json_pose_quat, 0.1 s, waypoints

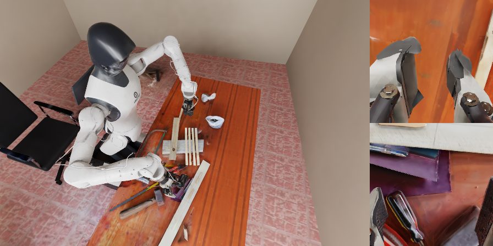R 503 -370 130, 53 -4 -85, -8 -100 0, 78. L 389 237 65, 4 -19 -98, -99 -17 -1, 21. Camera 654 -681 1170, -19 59 -79, 95 30 0
{"right": {"position": [0.503, -0.370, 0.130], "rotation": [0.009, 0.960, -0.038, 0.276], "gripper": 0.078}, "left": {"position": [0.389, 0.237, 0.065], "rotation": [0.058, 0.761, -0.641, 0.077], "gripper": 0.021}}

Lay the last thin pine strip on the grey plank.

{"right": {"gripper": 0.079}, "left": {"position": [0.337, 0.301, 0.057], "rotation": [0.068, 0.748, -0.656, 0.076], "gripper": 0.020}}
